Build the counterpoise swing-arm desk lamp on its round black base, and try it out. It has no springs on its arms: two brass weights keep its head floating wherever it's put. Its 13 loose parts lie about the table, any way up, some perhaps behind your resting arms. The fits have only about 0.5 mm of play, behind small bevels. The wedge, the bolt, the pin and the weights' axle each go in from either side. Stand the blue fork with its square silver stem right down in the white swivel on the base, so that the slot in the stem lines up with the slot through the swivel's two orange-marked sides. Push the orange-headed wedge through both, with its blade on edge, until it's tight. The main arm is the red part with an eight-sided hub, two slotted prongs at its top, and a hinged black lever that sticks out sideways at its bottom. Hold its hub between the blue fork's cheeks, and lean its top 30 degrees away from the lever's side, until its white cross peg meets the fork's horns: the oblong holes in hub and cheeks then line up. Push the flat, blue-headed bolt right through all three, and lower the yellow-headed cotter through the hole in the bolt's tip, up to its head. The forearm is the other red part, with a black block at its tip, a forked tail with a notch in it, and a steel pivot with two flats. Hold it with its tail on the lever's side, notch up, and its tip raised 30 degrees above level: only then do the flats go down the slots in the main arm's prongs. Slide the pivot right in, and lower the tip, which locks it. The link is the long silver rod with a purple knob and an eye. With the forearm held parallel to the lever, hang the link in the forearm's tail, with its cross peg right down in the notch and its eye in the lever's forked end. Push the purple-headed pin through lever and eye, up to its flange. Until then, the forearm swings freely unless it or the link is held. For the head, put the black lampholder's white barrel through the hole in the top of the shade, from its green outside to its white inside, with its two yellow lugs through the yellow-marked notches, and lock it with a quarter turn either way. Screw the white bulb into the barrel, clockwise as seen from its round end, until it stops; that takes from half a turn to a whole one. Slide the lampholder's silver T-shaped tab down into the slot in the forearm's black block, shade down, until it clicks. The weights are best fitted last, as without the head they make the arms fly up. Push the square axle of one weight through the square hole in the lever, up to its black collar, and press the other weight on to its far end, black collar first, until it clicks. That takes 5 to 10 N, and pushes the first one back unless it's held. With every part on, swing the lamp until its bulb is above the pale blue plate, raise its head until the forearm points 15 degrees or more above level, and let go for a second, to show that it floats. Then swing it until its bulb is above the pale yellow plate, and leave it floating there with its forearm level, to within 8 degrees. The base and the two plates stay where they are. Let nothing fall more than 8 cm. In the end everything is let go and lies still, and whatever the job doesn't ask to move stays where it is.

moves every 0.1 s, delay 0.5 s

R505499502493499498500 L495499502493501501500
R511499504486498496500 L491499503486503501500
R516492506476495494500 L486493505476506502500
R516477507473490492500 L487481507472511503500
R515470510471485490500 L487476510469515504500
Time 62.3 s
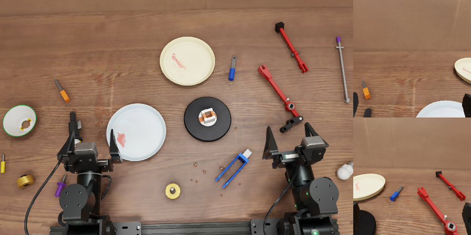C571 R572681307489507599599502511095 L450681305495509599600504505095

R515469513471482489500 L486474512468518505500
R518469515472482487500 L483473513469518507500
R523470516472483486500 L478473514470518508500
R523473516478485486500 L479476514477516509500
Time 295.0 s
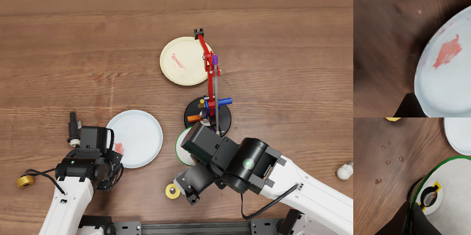C571 R520682285481596521438472573004 L457715287507598520538479590000

L502526490497501498500
L502524490497501498500
L502517490497501498500
L502512490497502498500
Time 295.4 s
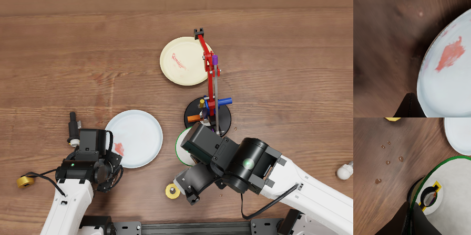C571 R520682285481596521438472573004 L457719288507598521540478589000

L502508491497501498500
L502507491498502498500
L502507491498502498500
L502506492498502497500
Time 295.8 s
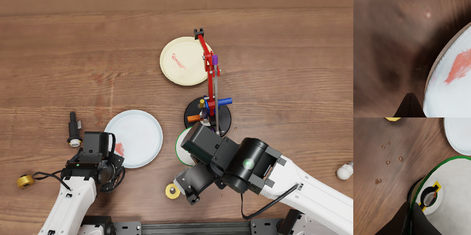C571 R520682285481596521438472573004 L457725288507598520540478589000

L502505494
L501502497
L501502498
hold
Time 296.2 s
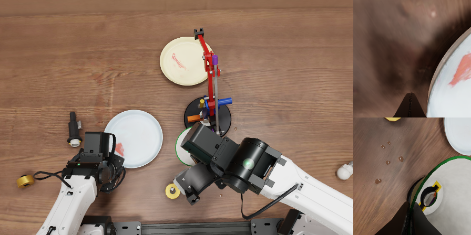C571 R520682285481596521438472573004 L457726287507598519540480589000

hold
hold
hold
L500500502
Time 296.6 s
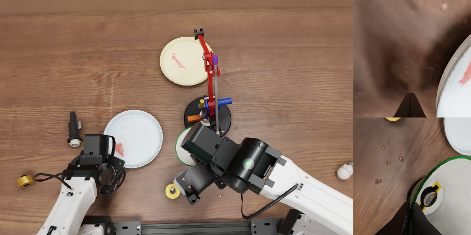C571 R520682285481596521438472573004 L458727285510598518541480589000

L502500505
L503500506
L504499508500499501500
L504497511
L505495514
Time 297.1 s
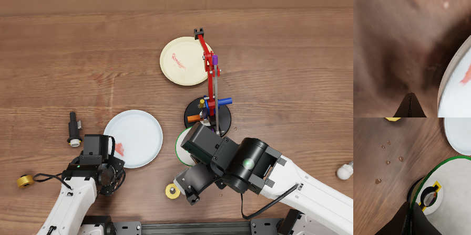C571 R520682285481596521438472573004 L458727285510598518541480589000

L505494516502498500500
L506494516
L506494516
L506494516
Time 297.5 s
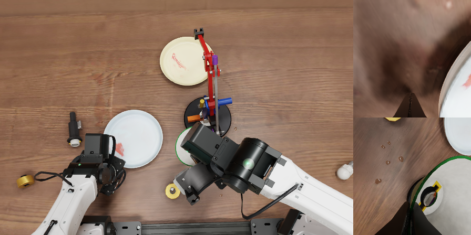C571 R520682285481596521438472573004 L458728286510598516541481589000

L505494516
L505494517502498501500
L505494517503498501500
L505494516503499501500
